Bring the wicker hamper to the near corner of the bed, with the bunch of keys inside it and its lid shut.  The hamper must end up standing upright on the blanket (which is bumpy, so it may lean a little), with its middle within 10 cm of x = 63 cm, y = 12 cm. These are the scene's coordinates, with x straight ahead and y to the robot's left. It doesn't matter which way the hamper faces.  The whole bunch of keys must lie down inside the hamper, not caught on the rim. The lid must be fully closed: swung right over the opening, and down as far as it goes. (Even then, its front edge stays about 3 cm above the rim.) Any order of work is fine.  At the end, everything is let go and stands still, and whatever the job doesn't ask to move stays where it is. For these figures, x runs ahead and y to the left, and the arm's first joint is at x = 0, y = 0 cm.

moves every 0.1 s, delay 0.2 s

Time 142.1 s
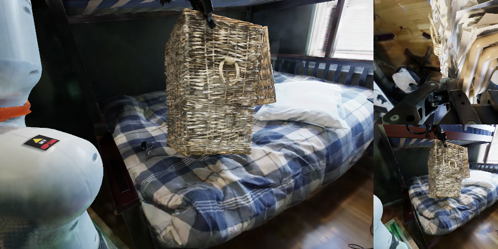C527 R523501436544589488474526593022e453463334

R498503499
R498503498
R498503498
R498503498
R498503498
R498503498
R497503499
R497503499
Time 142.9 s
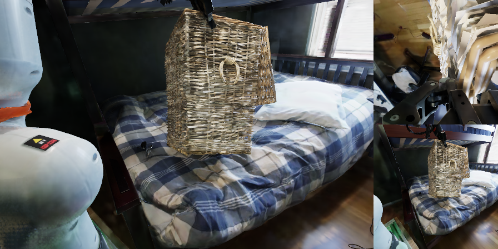C527 R523501436544589488474526593022e453463334

R497503499
R497503499
R497503499
R495504494501500500490
R493505488502501499490
R489507478504501498490
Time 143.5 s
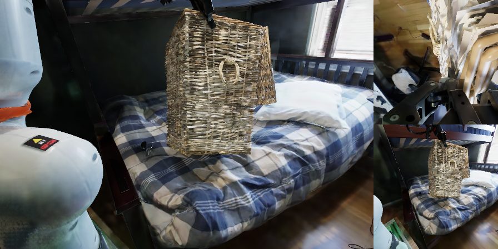C527 R523501436543589488474525593022e453462333

R485509470506502497490
R481511460508502496490
R478513453509502495490
R481512457508501495490
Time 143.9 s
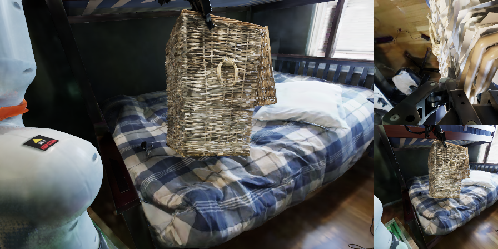C527 R520502432543590490476522595023e451459326

R480513455509501494490
R478514453509500493490
R479513456508500493490
R478514454509500493490
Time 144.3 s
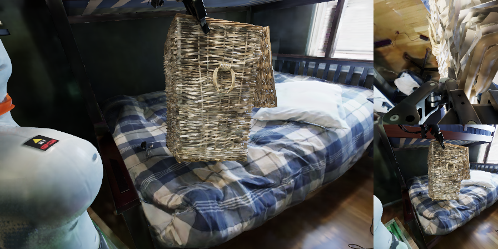C527 R515505421545589495480515597023e447454311

R477514452510500493490
R480513456509499493490
R479514454509499493490
R478515453510500493490
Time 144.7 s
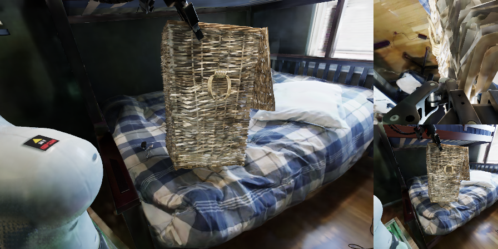C527 R509508411548588500484508598023e442452295

R480514457509500494490
R480516456509500494490
R482515458509500494490
R484514461509500494490
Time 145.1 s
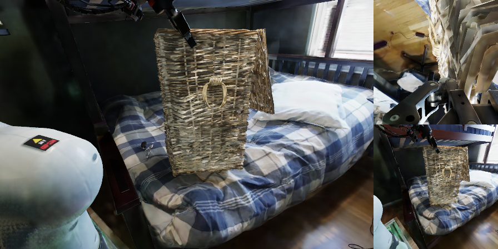C527 R503512401551586506486502599022e437453281

R490510470507499494490
R493508474506499495490
R495505478505499495490
R496504480505499495490
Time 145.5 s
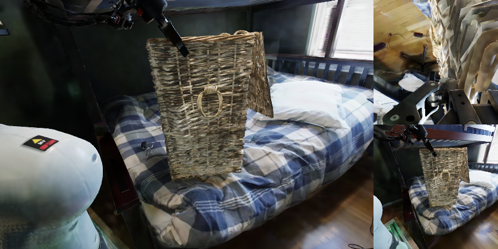C527 R497517392553584510488496599022e433456269

R497503482505499494490
R499501484505499494490
R500500485504499495490
R501500486504499495490
